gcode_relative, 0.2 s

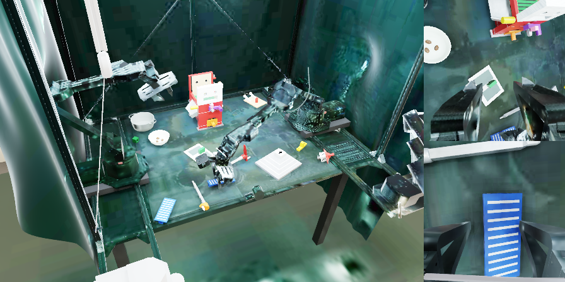R -210 122 24, 2 26 -97, 99 -12 -1, 55. L 64 235 297, 39 -47 -79, -15 -88 45, 35. Camera -1021 484 936, 73 -30 -62, -38 -93 0

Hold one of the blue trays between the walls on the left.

T1 G91 G1 X0.4 Y-0.1 Z0.2 A0.0 B0.0 C0.0 S55.2
T2 G91 G1 X0.0 Y0.0 Z0.0 A0.0 B0.0 C0.0 S36.4
